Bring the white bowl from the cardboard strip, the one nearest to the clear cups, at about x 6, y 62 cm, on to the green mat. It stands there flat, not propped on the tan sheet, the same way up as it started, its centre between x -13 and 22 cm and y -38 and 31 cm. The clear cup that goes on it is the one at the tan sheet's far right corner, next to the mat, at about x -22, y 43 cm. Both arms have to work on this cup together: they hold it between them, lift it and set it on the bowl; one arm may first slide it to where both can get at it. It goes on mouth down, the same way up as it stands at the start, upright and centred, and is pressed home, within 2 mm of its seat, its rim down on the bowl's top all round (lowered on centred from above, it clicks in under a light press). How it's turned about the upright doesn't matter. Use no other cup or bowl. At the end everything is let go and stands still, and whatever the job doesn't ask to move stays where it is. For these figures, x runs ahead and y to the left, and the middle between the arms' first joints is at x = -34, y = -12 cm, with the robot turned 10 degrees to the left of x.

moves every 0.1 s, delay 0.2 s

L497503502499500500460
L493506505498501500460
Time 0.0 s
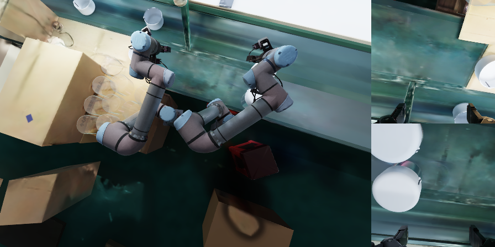C584 R590699358507589545401499517088 L446699383504589545401498514087

L484515511496501501460
L475523517494502502490
L462535526491503503469
L451545533488504504484
L442554539486505504500
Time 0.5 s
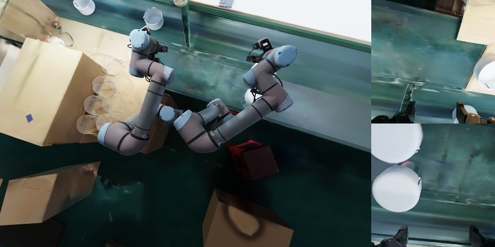C584 R590699358507589545401499517088 L443702385504590543401498515055

L435559544485506504500
L431562546484506505500
L429564547484507505500
L428565548483507505500
L427566548483507505500
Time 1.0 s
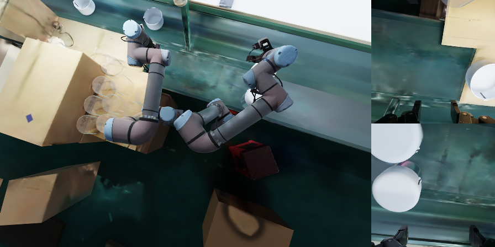C584 R590699358507589545401499517088 L424720398501596527402495521046

L428566547483506505500
L429567546484506504500
L433566541486505504500
L438566537488504503500
L448560530491503503500
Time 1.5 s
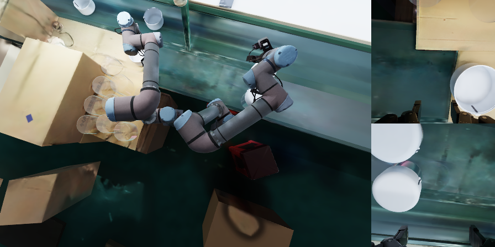C584 R590699358507589545401499517088 L405737411498599512404495528046

L457554523493502502500
L469542516496502501500
L478532511497501501500
L486521507
L492512504
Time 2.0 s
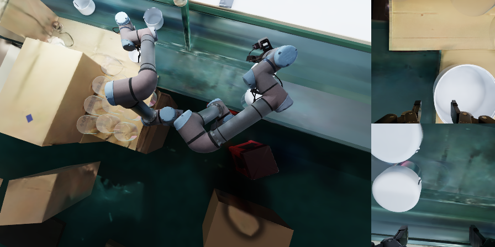C584 R590699358507589545401499517088 L390754419496600503405495532046

L495506502
L497503501
L498501501
hold
hold
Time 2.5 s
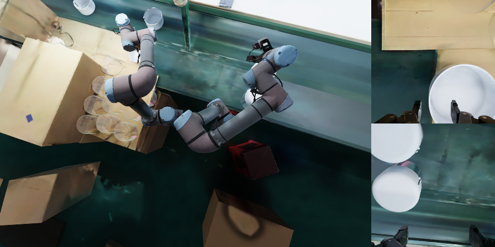C584 R590699358507589545401499517088 L388758420495600501406495532046

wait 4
L502505501
L503509503
L507521507
L511533510
L513543512
L513551512
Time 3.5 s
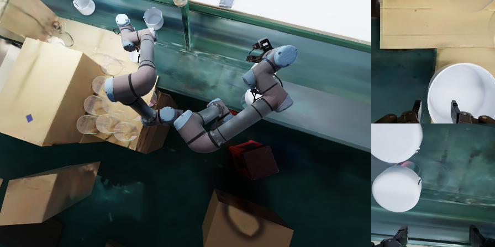C584 R590699358507589545401499517088 L388760421495600502405495532046

L511555509
L508557506
L505552502
L504548500
L502536499
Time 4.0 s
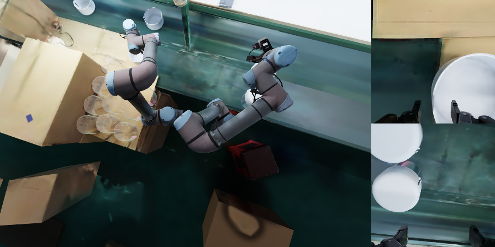C584 R590699358507589545401499517088 L391775425495600502405495532046

L502527499
L502517499
L502510499
L502506499500500500460
L501503499500500500460
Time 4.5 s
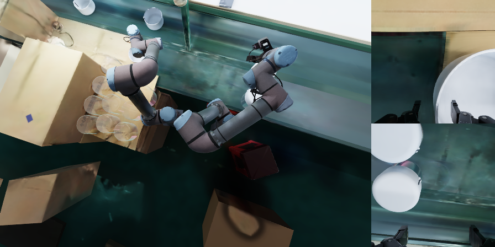C584 R590699358507589545401499517088 L391785425495600502405495532046

L501502499500500500460
hold
L500500500500500500464
L500500500500500500480
L500499500500500500490
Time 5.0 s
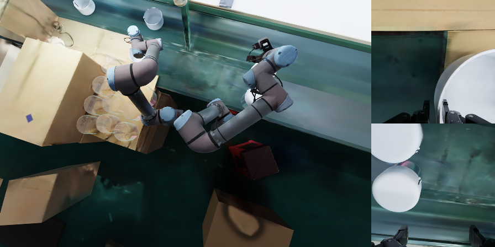C584 R590699358507589545401499517088 L392786425495600502405495532015

L500499500500500500490
L500499500500500500490
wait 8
L501495500
L502491500
L507482497
L513473494
L526471485
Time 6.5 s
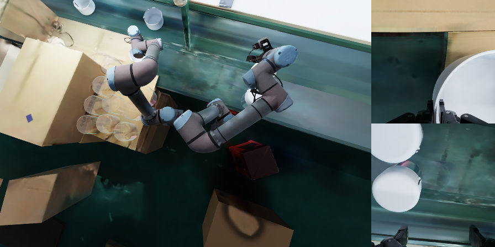C584 R590699358507589545401499517088 L392785424495600501405495532010

L538471476
L554480464
L566487455
L575494448
L580499444
